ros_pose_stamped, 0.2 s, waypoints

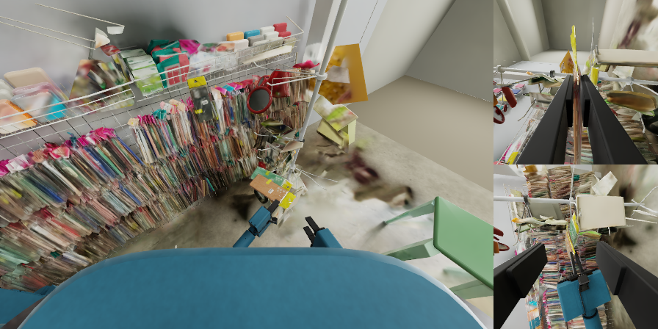R 309 -241 623, 93 25 -26, -25 -7 -97, 55. L 421 -132 587, 73 -68 12, 5 -13 -99, 7. Base. Camera 63 2 1287, 65 0 -76, -1 -100 0
right_pose: {position: {x: 0.3087, y: -0.2408, z: 0.6232}, orientation: {x: -0.630, y: 0.483, z: -0.370, w: 0.482}}
right_gripper: {position: 0.0550}
left_pose: {position: {x: 0.4209, y: -0.1320, z: 0.5870}, orientation: {x: -0.283, y: 0.600, z: -0.695, w: 0.277}}
left_gripper: {position: 0.0069}
base: {forward: 0.0000, left: 0.0000, turn_left: 0.000}

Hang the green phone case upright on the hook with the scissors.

right_pose: {position: {x: 0.3093, y: -0.2402, z: 0.6238}, orientation: {x: -0.630, y: 0.482, z: -0.369, w: 0.483}}
right_gripper: {position: 0.0528}
left_pose: {position: {x: 0.4169, y: -0.1243, z: 0.5956}, orientation: {x: -0.285, y: 0.600, z: -0.697, w: 0.271}}
left_gripper: {position: 0.0000}
